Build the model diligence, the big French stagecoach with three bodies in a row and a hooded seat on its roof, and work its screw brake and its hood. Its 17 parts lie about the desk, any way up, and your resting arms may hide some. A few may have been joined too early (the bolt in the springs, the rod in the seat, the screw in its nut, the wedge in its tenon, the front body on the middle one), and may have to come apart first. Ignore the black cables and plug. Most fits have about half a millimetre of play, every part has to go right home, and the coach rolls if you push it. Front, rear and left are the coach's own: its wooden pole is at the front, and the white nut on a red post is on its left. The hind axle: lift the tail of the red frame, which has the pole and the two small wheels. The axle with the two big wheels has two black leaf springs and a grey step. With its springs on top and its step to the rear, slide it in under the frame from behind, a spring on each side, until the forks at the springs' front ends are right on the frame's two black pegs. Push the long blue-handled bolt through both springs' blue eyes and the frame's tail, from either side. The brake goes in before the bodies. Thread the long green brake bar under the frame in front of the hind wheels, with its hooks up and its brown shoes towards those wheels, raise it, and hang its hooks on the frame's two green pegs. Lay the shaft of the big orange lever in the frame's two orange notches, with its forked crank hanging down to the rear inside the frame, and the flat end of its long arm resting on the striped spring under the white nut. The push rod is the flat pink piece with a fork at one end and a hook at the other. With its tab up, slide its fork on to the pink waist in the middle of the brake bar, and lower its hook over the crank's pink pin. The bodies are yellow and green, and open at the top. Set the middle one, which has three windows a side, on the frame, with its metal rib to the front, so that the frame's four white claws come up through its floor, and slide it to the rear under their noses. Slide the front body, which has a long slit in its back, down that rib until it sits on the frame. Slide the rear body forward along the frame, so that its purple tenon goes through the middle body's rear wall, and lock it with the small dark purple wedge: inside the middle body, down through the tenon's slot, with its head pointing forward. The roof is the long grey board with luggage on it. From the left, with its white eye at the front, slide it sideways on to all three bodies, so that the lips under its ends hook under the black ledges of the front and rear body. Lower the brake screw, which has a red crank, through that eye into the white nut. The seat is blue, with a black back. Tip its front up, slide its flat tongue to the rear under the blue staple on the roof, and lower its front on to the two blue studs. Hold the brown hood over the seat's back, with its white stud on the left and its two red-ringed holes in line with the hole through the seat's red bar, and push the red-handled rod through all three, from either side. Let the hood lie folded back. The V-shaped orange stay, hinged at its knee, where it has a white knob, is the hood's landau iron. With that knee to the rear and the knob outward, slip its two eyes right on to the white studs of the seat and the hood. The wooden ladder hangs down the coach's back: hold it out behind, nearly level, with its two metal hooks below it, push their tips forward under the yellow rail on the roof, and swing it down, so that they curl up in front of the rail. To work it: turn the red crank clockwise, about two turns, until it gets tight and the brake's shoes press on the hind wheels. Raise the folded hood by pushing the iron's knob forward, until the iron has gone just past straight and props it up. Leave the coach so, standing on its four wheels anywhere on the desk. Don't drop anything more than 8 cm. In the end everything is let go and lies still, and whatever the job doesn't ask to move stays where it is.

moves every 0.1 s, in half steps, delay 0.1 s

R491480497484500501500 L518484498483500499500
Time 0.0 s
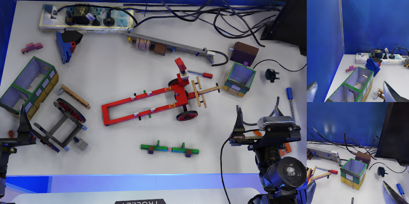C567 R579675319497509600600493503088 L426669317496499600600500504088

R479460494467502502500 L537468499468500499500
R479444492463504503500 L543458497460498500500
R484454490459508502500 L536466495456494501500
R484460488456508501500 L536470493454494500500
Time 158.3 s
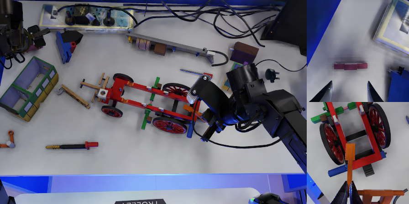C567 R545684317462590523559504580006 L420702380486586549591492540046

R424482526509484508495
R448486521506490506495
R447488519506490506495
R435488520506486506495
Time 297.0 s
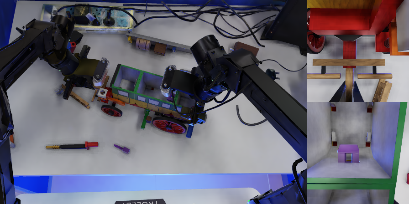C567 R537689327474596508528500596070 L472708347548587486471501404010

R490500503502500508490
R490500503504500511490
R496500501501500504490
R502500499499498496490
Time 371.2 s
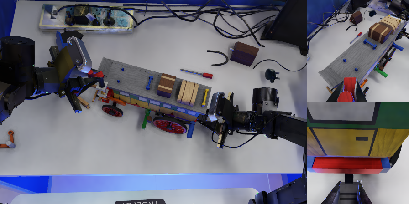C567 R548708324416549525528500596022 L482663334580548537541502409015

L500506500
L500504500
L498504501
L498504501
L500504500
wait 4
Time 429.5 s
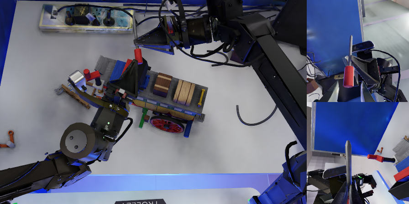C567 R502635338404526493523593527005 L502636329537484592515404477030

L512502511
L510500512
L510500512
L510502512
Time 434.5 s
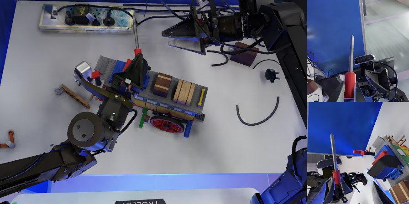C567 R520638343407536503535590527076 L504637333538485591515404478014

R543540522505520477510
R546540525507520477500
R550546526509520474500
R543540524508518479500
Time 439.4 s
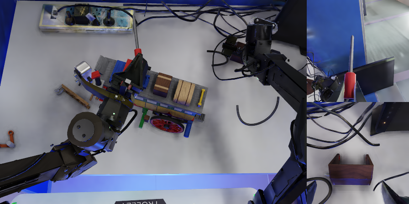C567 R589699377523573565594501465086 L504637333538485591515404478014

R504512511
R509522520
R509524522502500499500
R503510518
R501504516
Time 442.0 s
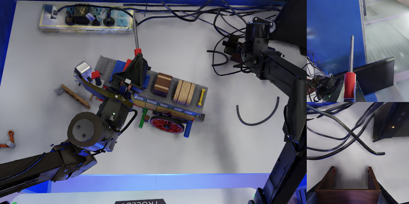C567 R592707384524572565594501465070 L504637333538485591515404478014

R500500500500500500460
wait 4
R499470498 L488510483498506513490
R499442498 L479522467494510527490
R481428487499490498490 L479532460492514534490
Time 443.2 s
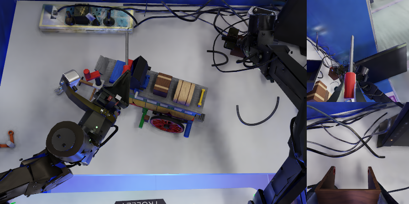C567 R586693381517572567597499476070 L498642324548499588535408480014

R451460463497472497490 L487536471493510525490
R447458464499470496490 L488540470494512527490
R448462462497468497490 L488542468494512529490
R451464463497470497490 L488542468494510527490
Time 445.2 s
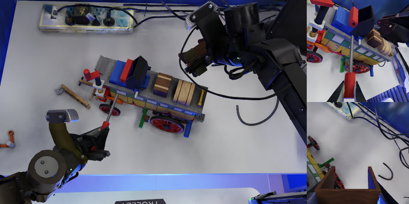C567 R537656349463576554576491564070 L486668303555541573575438478014

R447472458495468497490
R450476461495470497490
R450478461495470497490
R447476458495468497490
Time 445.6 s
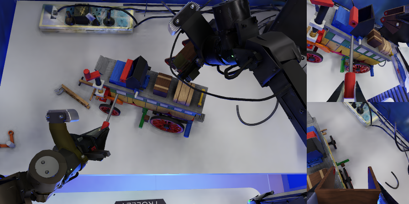C567 R528651343456577546563491577070 L486668303555541573576439478014

R452478461495470497490
R457482463495472497490
R463486468495476497490
R465486469496478499490
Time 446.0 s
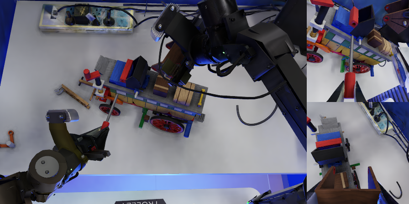C567 R519646338450578537549491587070 L486668303555541573576439478014

R473488473497482499490
R479492479497484499490
R483500485496488499490
R484506488496492499490
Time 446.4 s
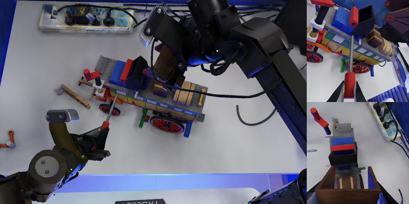C567 R515644335448579532541490591070 L486668303554541573576439478014

R482508489496494499490
R482506491498494501490
R485506492
R484506495498496501490
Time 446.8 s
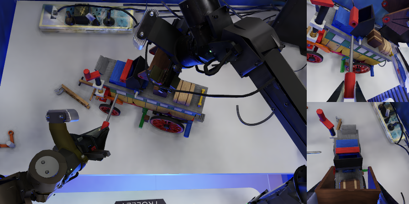C567 R512645334447579530538491592070 L486668303554541573576439478014

R488506495
R495504497
hold
hold
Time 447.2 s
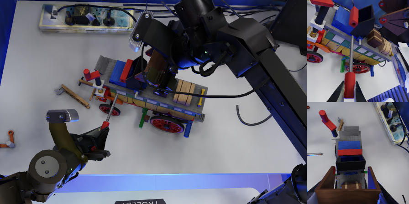C567 R511646334447580529537491593070 L486668303554541573576439478014

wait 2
R501498496
R501500496 L499500498503502501490
R497504497
R491510499
R487512500
R488514502
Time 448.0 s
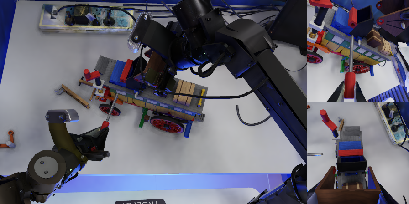C567 R509647333447580528536491593070 L486667303555540573576439477014

R493510504
R497506503
R500504508
R504504511
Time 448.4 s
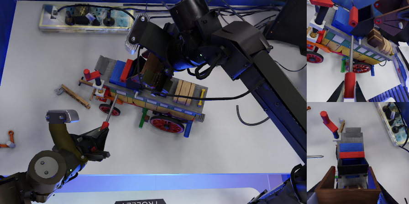C567 R508648333446580528536492593070 L486668303555540573576439477014

R503504510
R501502504
R498504507496496499490
R497506509490492501490
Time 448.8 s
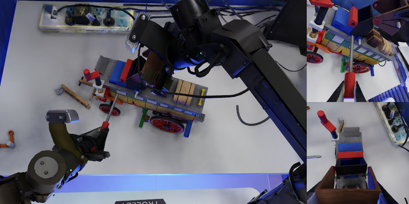C567 R508648334446580527536493593070 L486668303555540573576439477014

R496510508486488502490
R498512507486488502490
R495516504492492502490
R490520503
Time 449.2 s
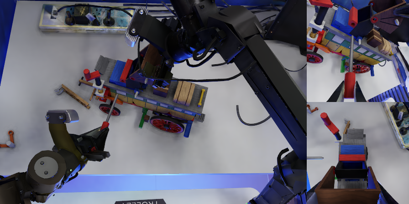C567 R507650336443580517530501595070 L486668303555540573576439477014

R489522506501500504490
R485520505
R485518505504500505490
R485512505504500505490
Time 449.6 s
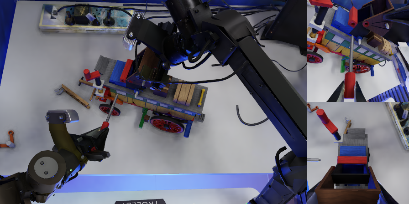C567 R505654337441579517530501596070 L486668303555540573576439477014

R487514504502500506490
R489510504
R490508503
R490508503501500504490
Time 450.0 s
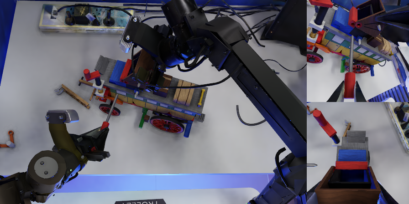C567 R503657337440578518529501596070 L486668303555540573576439477014

R490512503502500506490
R490512503
R492502502
R496496501
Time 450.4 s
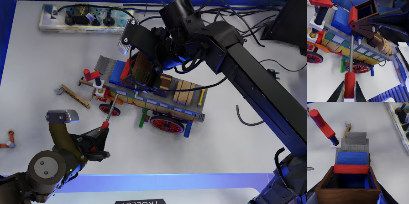C567 R502659338438577518529501596070 L486668303555540573576439477014

hold
hold
L503500510
R499498498 L505500517
R499496498 L505498517
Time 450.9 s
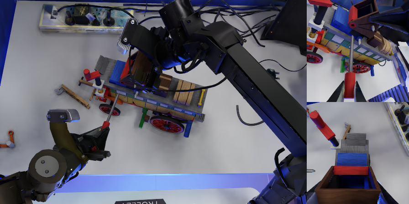C567 R502659338438576518529501596070 L486668304555541573576440477014

L504494511
L504492511
L505492515
L507492517
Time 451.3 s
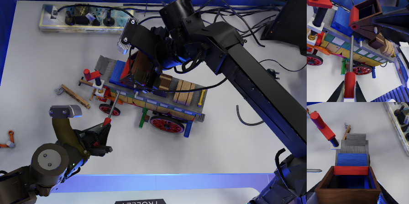C567 R502659338438576518529501596070 L487669306555541573576440477014

L507490515
L503490510
L502492506
L501492502
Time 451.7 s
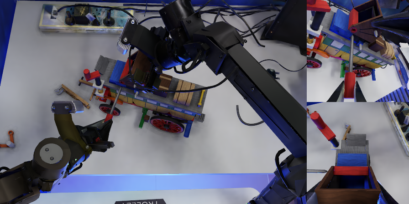C567 R501659338438576518529501596070 L488669308555541573576440476014

L501492502
L501494502
L501494502
L501496502
hold
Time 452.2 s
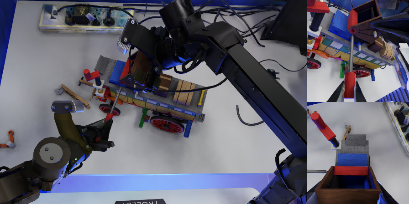C567 R501658338438576518529501596070 L488668308555541573576439476014

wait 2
L498498501
hold
L500498506
L502500512
L506500513
L508498512
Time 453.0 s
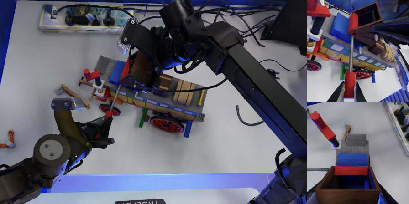C567 R501658338438576518529501596070 L488668310554541573576439477014

L506498513
L504498513
L504500513
L504500513
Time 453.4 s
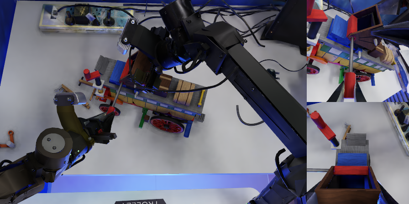C567 R502659338438576518530501596070 L489667313555540573576439477014

L505500515
L505500515
L503500510
hold
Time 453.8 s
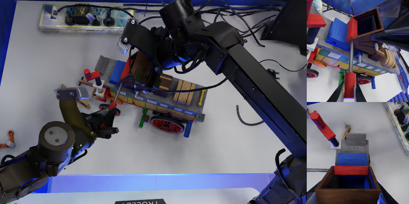C567 R502659338438576518530501596070 L490667315555540573576439477014

hold
hold
L503500510
L507500521
L508500527
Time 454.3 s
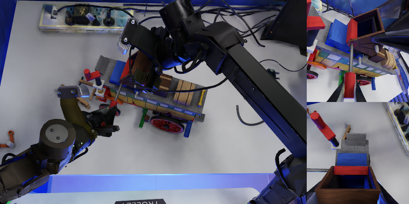C567 R502659338438576518530501596070 L490667317555541573576439477014

L508500527
L510500526
L510500526
L507500521
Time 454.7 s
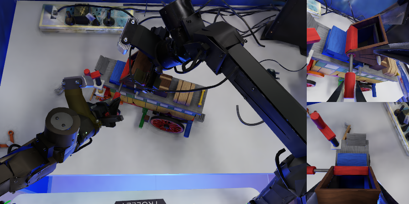C567 R502659338438576518530501596070 L492667323555541573576439477014

L507500517
L507500515
L505500515
L503500510
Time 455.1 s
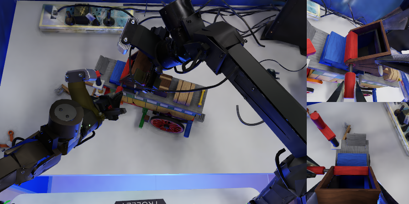C567 R502659338438576518529501596070 L493668326555541573576439477014

L505500509
L506500511
L502500508
L502500508
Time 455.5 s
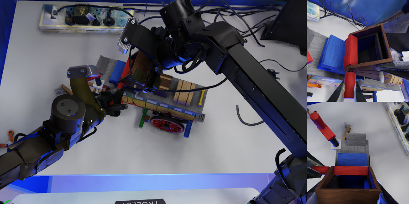C567 R502659338438576518530501596070 L494667328555541573576439477014

L506500511
L505500509
L502500506
R494500495
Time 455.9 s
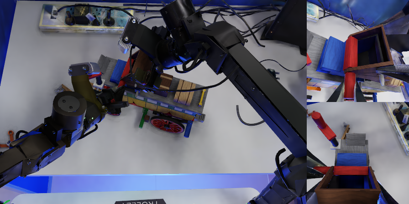C567 R502659338438576519530501595070 L494667329555541573576439476014

R495500497
R497500497
R496500495
R496500495
R496500495
R497500497
R497500497
R497500497
R497500497
R497500497
R497500497
R497500497501500502517 L501500502500500500517
R497500497501500502517 L501500502500500500517
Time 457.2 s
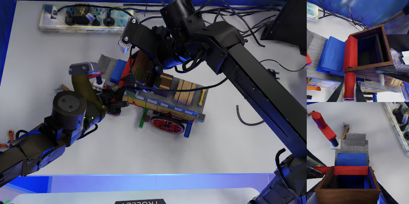C567 R501659338438576519530501595071 L494668329555541573576439476017

R500500500500502500514 L501498502502500499512
R519506519503510495500
R519508519502510493500
R516506516504508492500 L499504496
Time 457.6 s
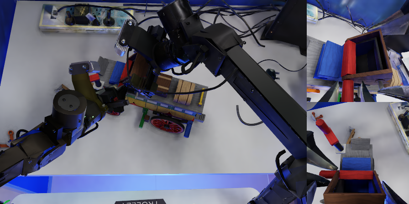C567 R500658336435575516528503596086 L495667330555540573576439476030

R512506511503506495500 L499504496
R521490506 L489496485
R528478502501502497500 L481490474
R527474498 L481492472
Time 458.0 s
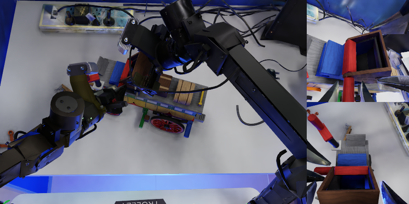C567 R503657337438576519531502595086 L493665328556539574575439475030

R520476496 L484500476
R515482493 L485502480
R512484492 L488500483
R510484493 L489502485
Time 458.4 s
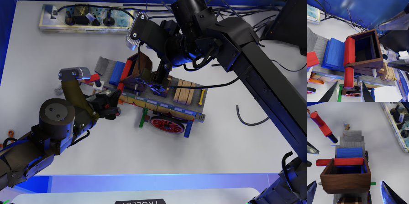C567 R507653337439576519531501595086 L490663324556539574575439475030

R508484493 L491504484
R509484495 L491504486
R509486495 L491502486
R505490496 L493504490
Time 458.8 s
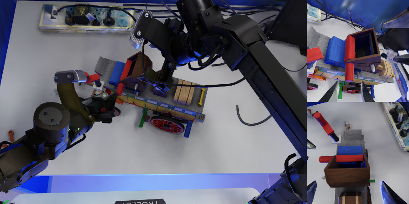C567 R509651336438576519531501595086 L488662322556539574575439475030

R501494497 L496506495
R499496496 L499508496
R499496498 L499508498
R499496498 L499506498
